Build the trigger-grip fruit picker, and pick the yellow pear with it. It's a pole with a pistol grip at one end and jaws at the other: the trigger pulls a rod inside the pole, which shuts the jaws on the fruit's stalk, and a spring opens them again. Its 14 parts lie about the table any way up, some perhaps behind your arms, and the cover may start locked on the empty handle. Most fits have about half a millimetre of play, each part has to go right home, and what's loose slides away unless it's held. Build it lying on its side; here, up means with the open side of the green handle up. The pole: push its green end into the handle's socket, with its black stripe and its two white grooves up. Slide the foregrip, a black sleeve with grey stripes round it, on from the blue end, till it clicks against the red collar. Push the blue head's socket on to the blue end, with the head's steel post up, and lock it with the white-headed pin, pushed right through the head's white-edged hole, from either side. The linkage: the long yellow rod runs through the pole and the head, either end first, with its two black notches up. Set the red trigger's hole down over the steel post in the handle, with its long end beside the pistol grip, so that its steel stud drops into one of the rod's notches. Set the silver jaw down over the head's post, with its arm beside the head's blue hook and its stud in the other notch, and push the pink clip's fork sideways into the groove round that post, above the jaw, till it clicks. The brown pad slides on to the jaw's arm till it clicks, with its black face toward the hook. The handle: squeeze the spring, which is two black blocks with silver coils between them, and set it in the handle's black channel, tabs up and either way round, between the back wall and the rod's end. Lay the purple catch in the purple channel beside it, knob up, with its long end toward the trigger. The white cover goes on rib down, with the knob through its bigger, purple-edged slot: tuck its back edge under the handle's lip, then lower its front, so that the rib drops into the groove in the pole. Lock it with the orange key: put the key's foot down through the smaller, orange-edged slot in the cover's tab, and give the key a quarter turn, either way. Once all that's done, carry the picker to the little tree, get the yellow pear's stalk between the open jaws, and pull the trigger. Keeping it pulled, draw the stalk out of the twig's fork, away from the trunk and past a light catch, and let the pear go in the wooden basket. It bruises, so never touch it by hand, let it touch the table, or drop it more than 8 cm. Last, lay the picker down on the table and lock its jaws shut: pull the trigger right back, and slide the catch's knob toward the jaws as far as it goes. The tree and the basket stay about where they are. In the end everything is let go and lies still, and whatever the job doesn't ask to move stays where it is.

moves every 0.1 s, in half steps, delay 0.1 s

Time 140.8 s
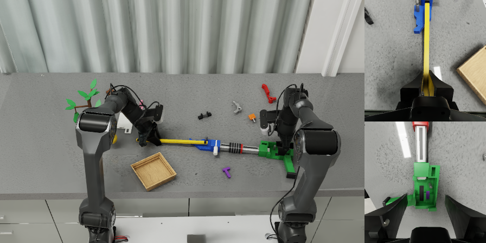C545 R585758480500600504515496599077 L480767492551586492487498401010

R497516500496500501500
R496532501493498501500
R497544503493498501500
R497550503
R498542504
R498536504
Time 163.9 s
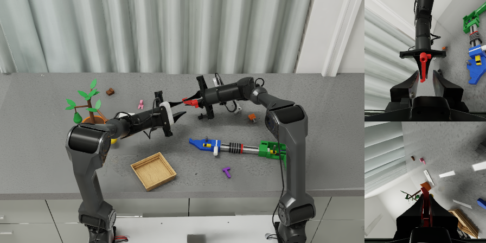C545 R505740515410541516527581448010 L500734502580515558523582448029

R493494477494490508490 L512496505497502490500
R496496483495492504490 L510496505498502491500
R498498491 L507496502499502493500
L503498500
hold
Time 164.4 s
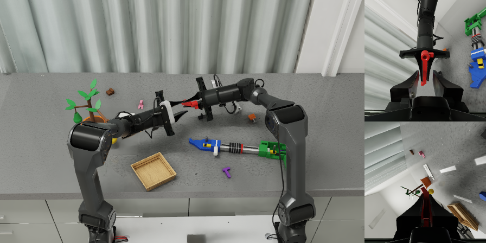C545 R504739511408538511527580447010 L502734502581512558526580446029

hold
hold
hold
L512500508
L525500513500502500500
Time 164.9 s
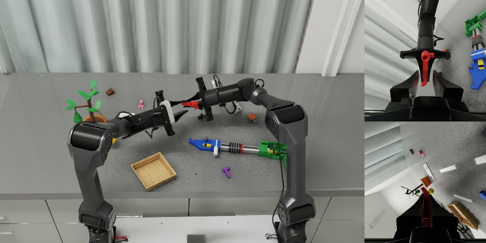C545 R504739511408538510527580446010 L502734503581511558527580446029

L530502519
L528504523
L516506518
L505504512
L500502506
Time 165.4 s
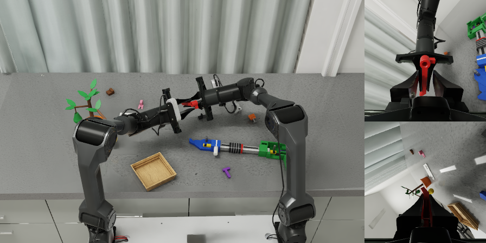C545 R504739511408538510527580446010 L508734505582510556527579445029

L498502504
L497502503
L497500503
hold
hold
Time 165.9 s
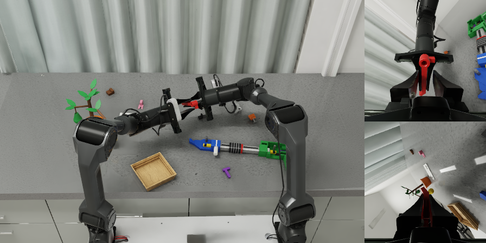C545 R504739511408538510527580447010 L507734506582511557527579446029

hold
L500496500
L500496500
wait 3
L497496500
L496494501
L496496501
L496498501
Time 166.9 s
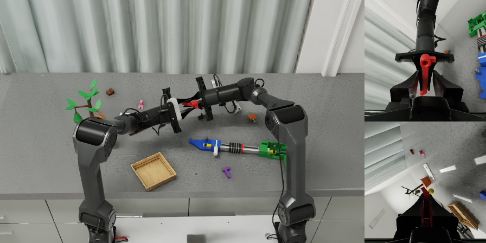C545 R504739511408538510527580447010 L507734506582511557526580446029

L496500501
L496500501
hold
hold
hold
hold
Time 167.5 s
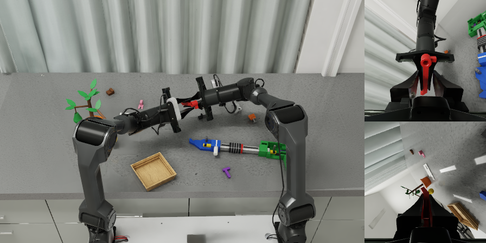C545 R504739511408538510527580446010 L507734506582512557526580446029

hold
hold
L500500500502500499471
L500500500500500500470
L500500500500500500485
L502500499500500500491
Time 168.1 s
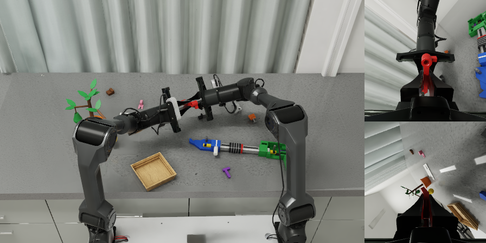C545 R504739511408538510527580446010 L507734506581512557526580446009

L500500500500500500491
L500500500500500500491
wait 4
R500500500500500500520
R500500500500500500520
R500500500500500500515
hold
hold
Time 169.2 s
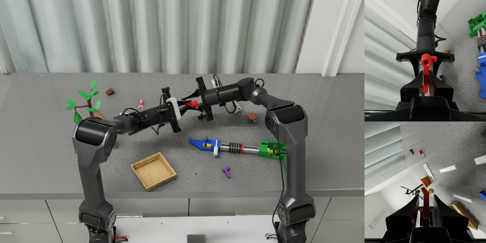C545 R504739511408538510527580446029 L507734506581512557526580446009

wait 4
R511500506
R523500515
R533502519
R537506521
R530506516
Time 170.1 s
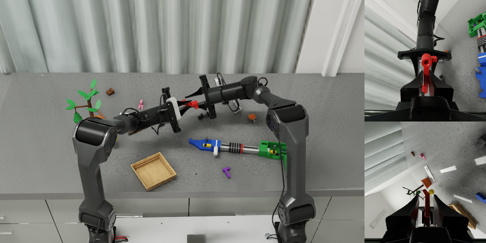C545 R507739514408538511526580446029 L507734506581512557526580446009

R523504512
R512502505 L490492516495490497491
R504502502 L480484535489480494491
R511500509505498496500 L459472559478464487491
R521496519509498492500 L446464575472452482491
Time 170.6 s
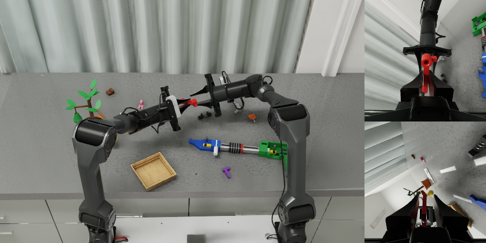C545 R511739517408538511527580447029 L505733509578512561531578445009

R524486516523496478500 L430464581462444472491
R522480507537494466500 L420466582457438466491
R523466502549494455500 L417480569451438458491
R522450505559496452500 L417492560448440455491
R523432509566500454500 L427508544447446451491
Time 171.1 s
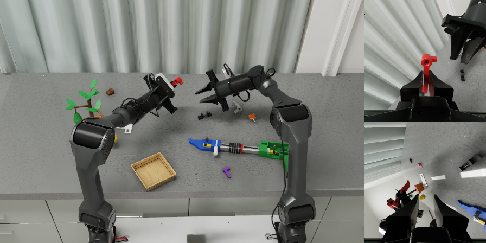C545 R517737519416553515545582464029 L491728525551520584567552447009

R527424513570500456500 L434518533449450449491
R530420516573502456500 L446526520447454448491
R530416519574502455500 L455534512447458448491
R528420518575500452500 L469540500447462448491
R524422516575496449500 L479546494446464446491
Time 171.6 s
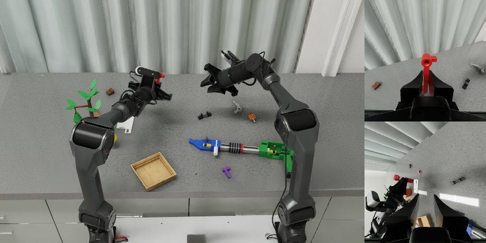C545 R522724517434566535571571500029 L478733530529539587595502468009

R516432510571490447500 L495550485445468445491
R511440506569486446500 L506550482445472445491
R503456503565482444500 L522546473443478443491
R497468503563478441500 L532544470443480443491
R489488499556474439500 L547536462445486442491
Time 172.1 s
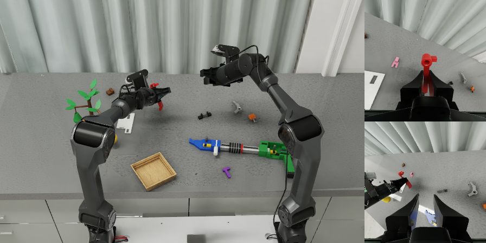C545 R524716513453572550588535532029 L479742525531560574588453502009

R485504497552470437500 L554532459444488440491
R479516494547466436500 L563522457446492441491
R478522493543464434500 L569514454448496442491
R477520491542462435500 L570498456452502444491
R477516491542460435500 L571486457455504444491
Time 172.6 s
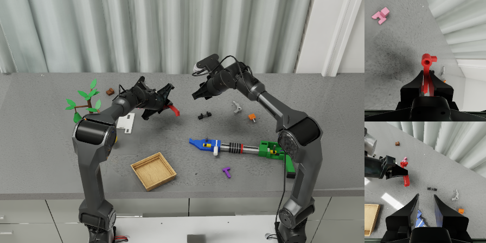C545 R520722505472579555582490556029 L490745518551565556558426533009

R475508492543458434500 L568476460462506446491
R474500494546458434500 L567472461466508448491
R470492496549456434500 L561472466471510451491
R468486496549456434500 L556474470474510454491
R463482500549456437500 L549478474480512459491
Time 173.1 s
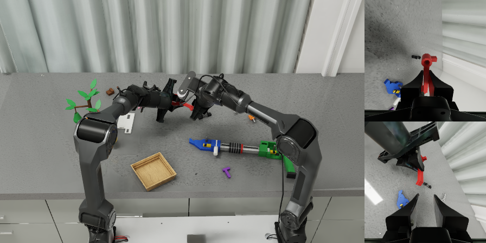C545 R516726497489577563551450570029 L501739515571553547527418551009

R460482503548458443500 L544482475483512462491
R458490510545462451500 L540488473487514466491
R458498515542466456500 L537494473487514469491
R463512534534476469500 L532506470490516477491
R468526549527482479500 L528516468493520485491
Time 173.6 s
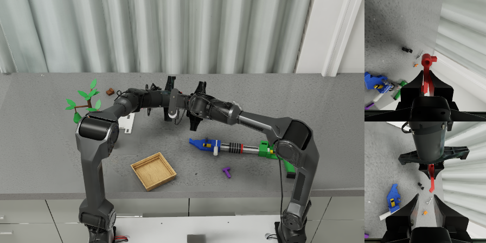C545 R511727494496567574517428567029 L505737516578541548507419558009

R479526558524486488500 L525512465497522490491
R491522560522486492500 L525502465497522490491
R494504548520488493500 L527494464497522490491
R489492536519488494500 L527492464497520490491
R484486527519486494500 L527492464497522490491
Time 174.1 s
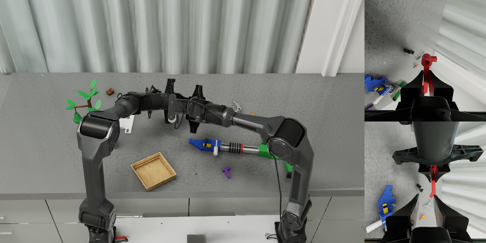C545 R511734500497566575512425565029 L505740517578540548506419559009

R484486524519486494500 L525492465497522490491
R483486523519486494500 L524492466497520490491
R484486521518488493500 L521492472496516493491
R489486520518490493500 L515494477498512494491
R493486516515492493500 L510496487499508496491
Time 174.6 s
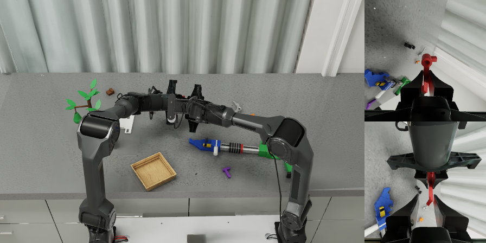C545 R510734501495564577510424564029 L507739514582538542507420559009

R496488511512496495500 L505498490
R500490506507498496500 L502498496
R500494503
hold
hold
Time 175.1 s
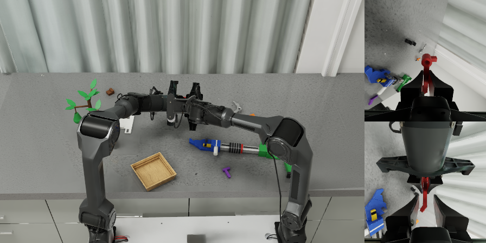C545 R509732503494559580507420560029 L508739512584537540508420559009

hold
R505508509
R508518519500504500500
R512522524
R516522528
R513514521
R508506512
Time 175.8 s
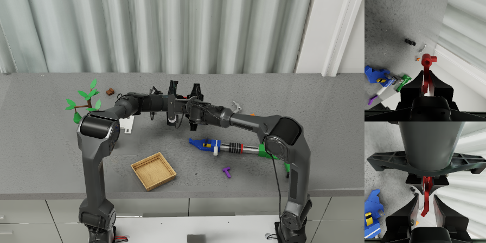C545 R510736506495559580507420559029 L508739512584537540508420559010

R505500506
R505500503
R505500503
R504500502
hold
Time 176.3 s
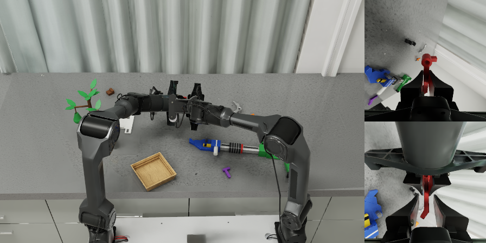C545 R511736507496559580508420559029 L508739512584537540508420559010

hold
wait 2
R502500499500500500471
R502498499500500500471
R500498500500500500485
R500498500500500500491
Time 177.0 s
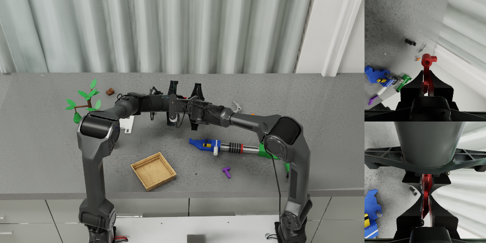C545 R511736507496559580508420559010 L508739512584537540508420559010

R500498500500500500491
R500498500500500500491
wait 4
L500500500500500500515
L500500500500500500515
L500500500500500500511
hold
hold
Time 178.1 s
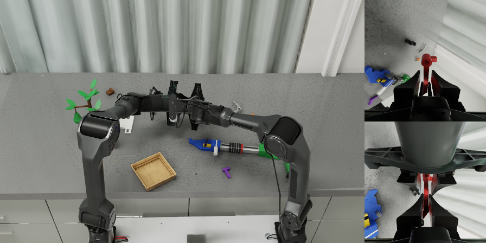C545 R511736507496559580507420559010 L508739512584537540508420559023

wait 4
L490496495
L481492490
L470488484
L463486479
L470488481
L477492483
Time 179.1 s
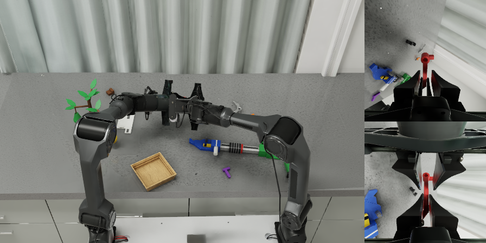C545 R511736507496559580507420559010 L503736511584537541507419559023

R519498492498510510491 L488498489
R537496482497518518491 L496502493
R568496465495534534491 L499504496
R587496454495544544491 L499506496
R608502442496556554491 L513506494507508508500
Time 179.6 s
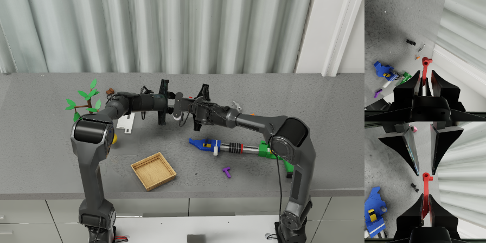C545 R517735504498560580523422559010 L501735510584537540507419559023

R620508434496564559491 L528508492515518514500
R630518430497568564491 L546508492530530522500
R632524429498570562491 L560510493539540527500
R627536430501568560491 L573516490551548532500
R621544433500566555491 L579520488557554536500
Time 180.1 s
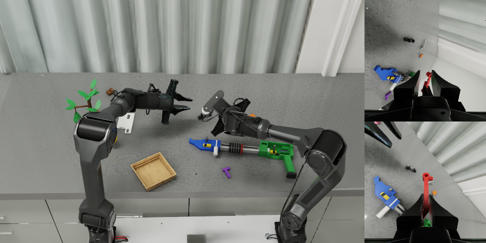C545 R542734490506561579576446537010 L508736508586541532525413543023

R611552439502562551491 L582524485563558536500
R604554443502558546491 L582524485564560535500
R593558449503554540491 L581524483567560532500
R586560453503550534491 L578524483569558531500
R577562458501546528491 L577524482569558528500
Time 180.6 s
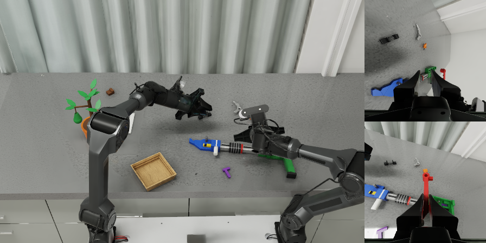C545 R564740476513562577598481499010 L524740504585551513553416488023

R571564463501542523491 L575522483570558527500
R557564472500534516491 L575522483571560524500
R549566477499528508491 L575520483574560521500
R531562487497516500491 L574520481574560518500
R516560497496508493491 L574518481575560517500
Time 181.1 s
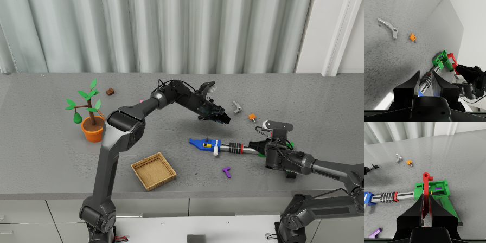C545 R575749469518564575596504473010 L540747498578563500546443432023

R507544502497502487491 L568514484570556514500
R505530503497500487491 L565512486567552511500
R507524502494498484491 L556506491559544507500
R506524500493498482491 L550500494555538506500
R507522502493498482491 L541492499547528502500
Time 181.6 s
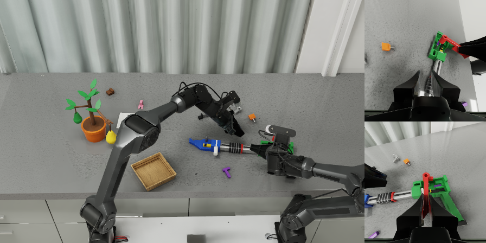C545 R576752469517563576595509471010 L552755492569572493513479403023

R508522501494498481491 L537486503538522499500
R506520500494498484491 L526480509527510495500
R506512500497500490491 L517476514520502493500
R503506500498502494491 L512474516515498493500
L513472518515496493500
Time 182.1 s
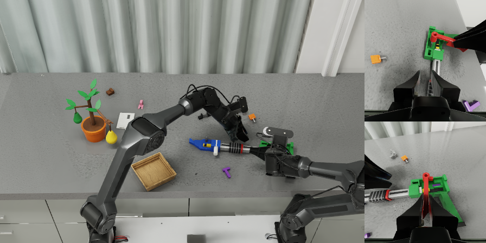C545 R577755469521564574596502472010 L555757489565576493499492400023

L513472518513494491500
R504498499 L513472518513494491500
L512474516512494492500
L508476512510496494500
L505480509506498495500
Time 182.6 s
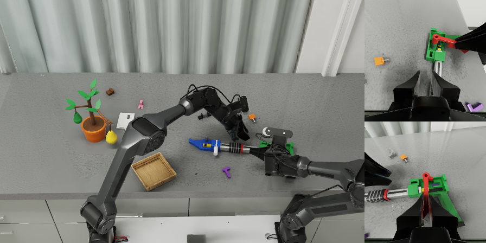C545 R577755469522564574596500471010 L556756491566575496499496400023

L502486506505498496500
L501492504
hold
hold
hold
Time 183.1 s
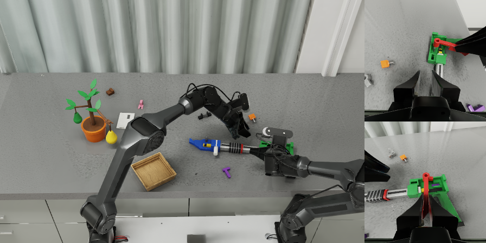C545 R577755469522564574596500471010 L557754492568574499500498400023

hold
R502506499501496502491
R504510499501492502491
R504516499498488501491
R503518500500486503491
R500512500501488502491
R497506500500492500491
R496502501
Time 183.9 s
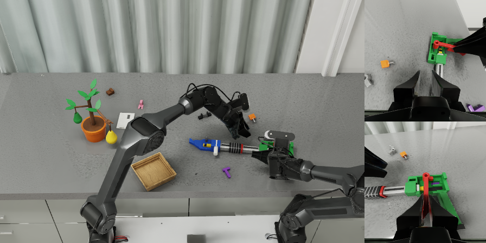C545 R578758468518564575597501476010 L557754492568574499500498400023

R496502501
R496502501
R496500501
hold
hold
